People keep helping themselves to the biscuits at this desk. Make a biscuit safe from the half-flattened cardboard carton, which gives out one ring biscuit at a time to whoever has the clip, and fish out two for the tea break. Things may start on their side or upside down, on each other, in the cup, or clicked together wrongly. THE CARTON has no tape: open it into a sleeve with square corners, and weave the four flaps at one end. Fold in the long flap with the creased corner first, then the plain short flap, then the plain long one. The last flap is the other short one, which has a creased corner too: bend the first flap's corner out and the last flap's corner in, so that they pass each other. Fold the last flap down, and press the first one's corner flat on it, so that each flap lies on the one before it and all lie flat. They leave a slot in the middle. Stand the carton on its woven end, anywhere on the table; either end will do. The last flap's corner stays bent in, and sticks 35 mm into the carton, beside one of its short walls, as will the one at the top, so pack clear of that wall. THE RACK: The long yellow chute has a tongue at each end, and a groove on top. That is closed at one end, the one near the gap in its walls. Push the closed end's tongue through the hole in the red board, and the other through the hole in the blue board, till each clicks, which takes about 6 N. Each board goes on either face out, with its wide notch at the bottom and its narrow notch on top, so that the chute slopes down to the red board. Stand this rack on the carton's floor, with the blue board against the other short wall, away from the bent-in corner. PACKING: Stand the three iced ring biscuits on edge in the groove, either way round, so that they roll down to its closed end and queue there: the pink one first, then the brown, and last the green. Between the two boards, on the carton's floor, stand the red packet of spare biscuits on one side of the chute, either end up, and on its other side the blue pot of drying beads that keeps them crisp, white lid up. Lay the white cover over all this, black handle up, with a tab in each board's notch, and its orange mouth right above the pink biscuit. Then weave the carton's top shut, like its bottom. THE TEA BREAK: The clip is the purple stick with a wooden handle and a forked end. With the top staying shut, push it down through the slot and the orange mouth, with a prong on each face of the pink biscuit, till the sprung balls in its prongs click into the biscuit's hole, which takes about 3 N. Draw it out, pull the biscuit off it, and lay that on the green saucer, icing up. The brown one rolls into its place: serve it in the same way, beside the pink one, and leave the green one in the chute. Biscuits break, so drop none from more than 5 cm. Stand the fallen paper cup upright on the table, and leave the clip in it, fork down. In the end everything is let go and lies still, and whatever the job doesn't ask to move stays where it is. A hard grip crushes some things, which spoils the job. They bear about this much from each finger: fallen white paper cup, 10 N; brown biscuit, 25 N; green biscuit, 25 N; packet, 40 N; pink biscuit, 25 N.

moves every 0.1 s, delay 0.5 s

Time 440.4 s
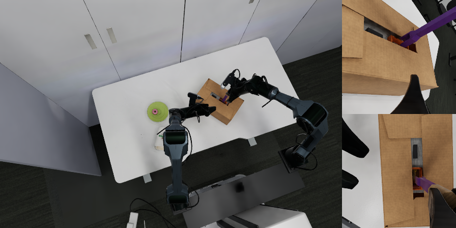C574 R574804365474595519558499582016 L555819351585542532553428455053

hold
R499504500
R499509501
R498512501
R497514502
R495514504
R493510505
R491505506
